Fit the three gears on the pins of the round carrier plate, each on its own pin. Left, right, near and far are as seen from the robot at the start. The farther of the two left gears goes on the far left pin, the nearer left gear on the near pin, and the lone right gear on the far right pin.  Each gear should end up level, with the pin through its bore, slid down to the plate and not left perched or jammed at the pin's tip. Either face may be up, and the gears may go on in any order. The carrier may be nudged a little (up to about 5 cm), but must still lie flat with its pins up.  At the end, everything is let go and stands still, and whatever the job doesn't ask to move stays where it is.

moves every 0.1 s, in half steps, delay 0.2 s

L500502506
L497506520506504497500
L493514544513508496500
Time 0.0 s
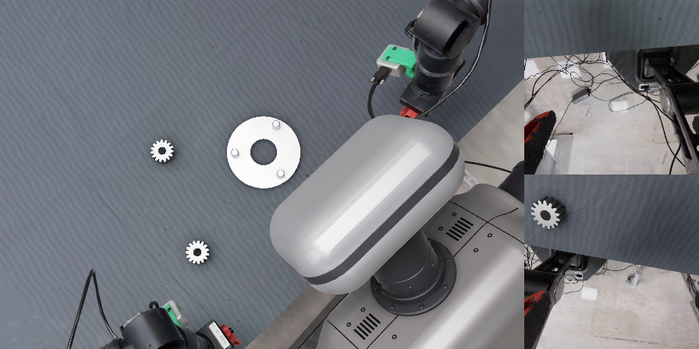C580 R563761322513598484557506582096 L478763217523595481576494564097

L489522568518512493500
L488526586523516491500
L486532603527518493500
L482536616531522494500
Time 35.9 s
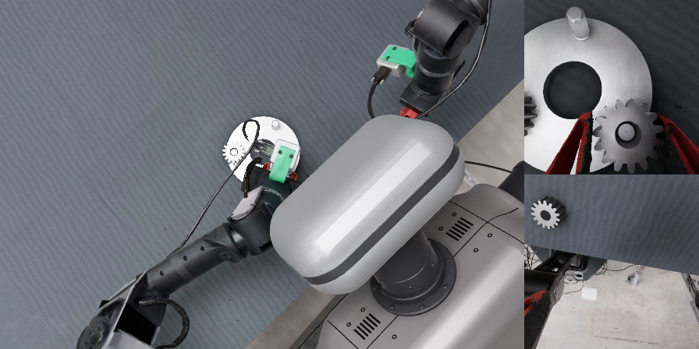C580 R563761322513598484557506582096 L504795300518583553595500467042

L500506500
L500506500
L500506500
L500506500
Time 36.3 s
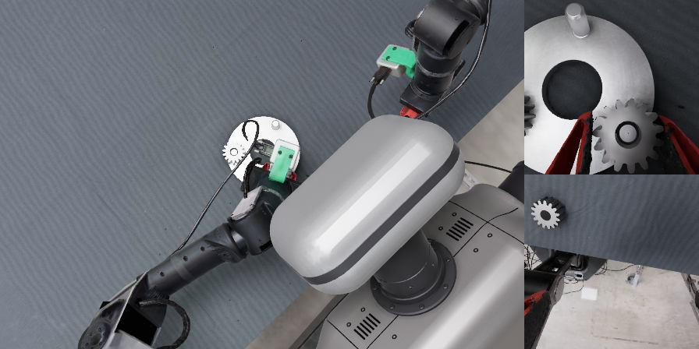C580 R563761322513598484557506582096 L504796300518583553595500468042

L499506499
L499506499
L501506499
L500504500
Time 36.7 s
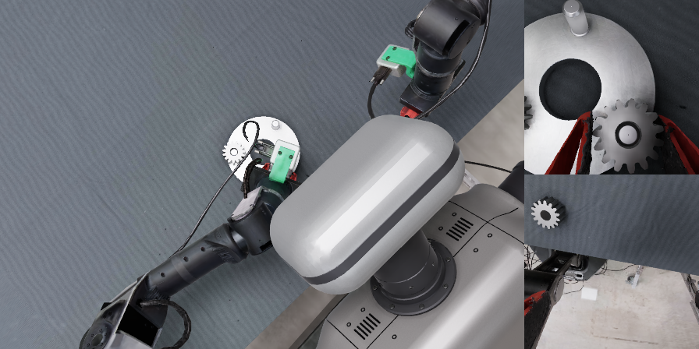C580 R563761322513598484557506582096 L504797300518583553595500467042

hold
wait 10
L500502497500498500522
L499502499500498500522
L501502499500500500519
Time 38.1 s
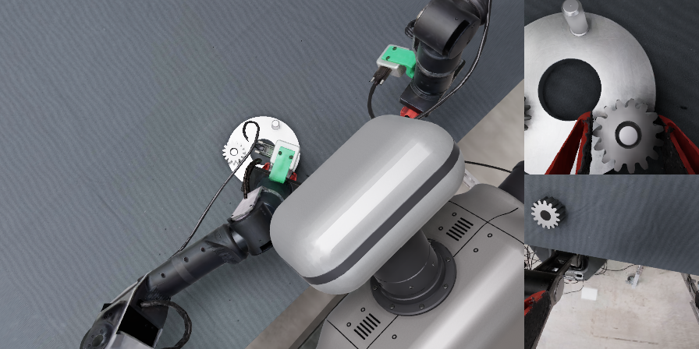C580 R563761322513598484557506582096 L504797300518583553595500467042

hold
hold
hold
hold
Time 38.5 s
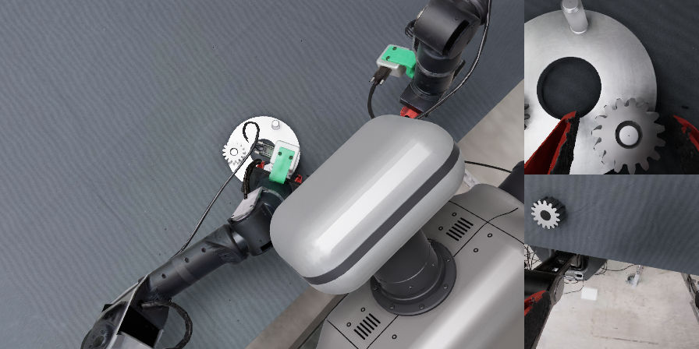C580 R563761322513598484557506582096 L504797300518583553595500468062

L500486500
L500476500
L501466501
L497464503
L497462506
L497462506
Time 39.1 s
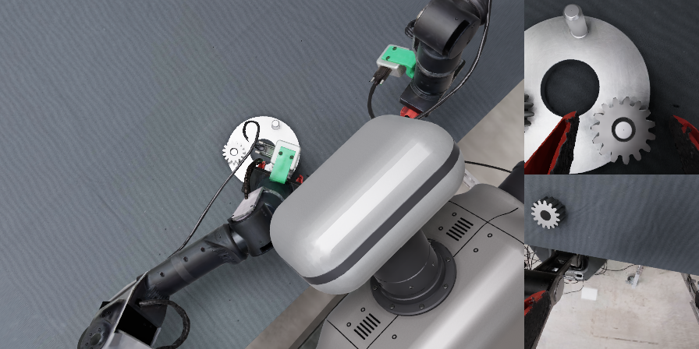C580 R563761322513598484557506582096 L505794299519583553595499468062

L500474506
L500486506
L500494503
L500494503
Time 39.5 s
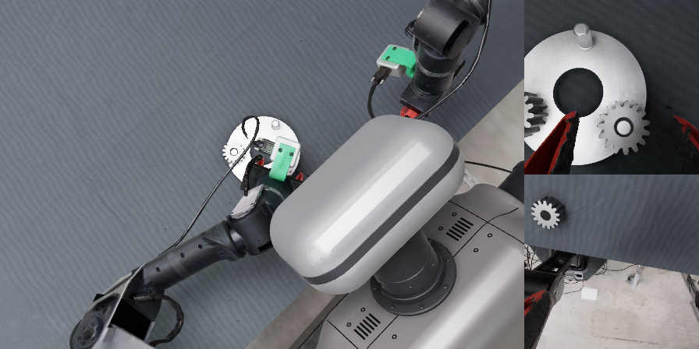C580 R563761322513598484557506582096 L504789300519583553595500468062

L500494503
L501496501
hold
L490496493
L462494476
L425488454497502503500
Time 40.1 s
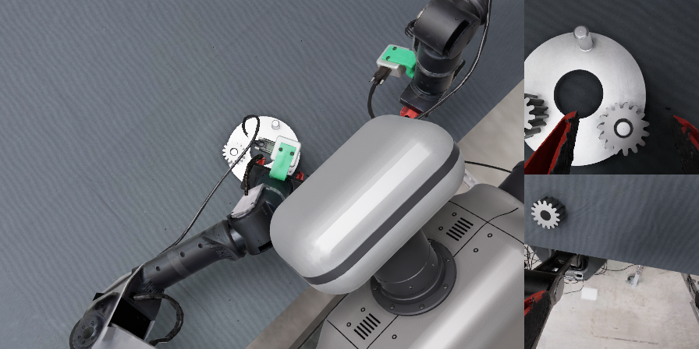C580 R563761322513598484557506582096 L505789300519583553594500467062

L385482429497500506500
L367470415497498506500
L366460403497494506500
L377450402499492504500
